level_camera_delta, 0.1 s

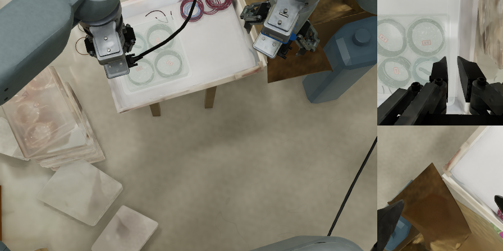R 164 842 360, 0 100 0, -89 0 46, 100. L -145 902 349, 0 100 0, -96 0 -29, 13. Camera 1330, 0 97 23, 100 0 0

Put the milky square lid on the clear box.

R508500499500500500501 L497504510500500500487
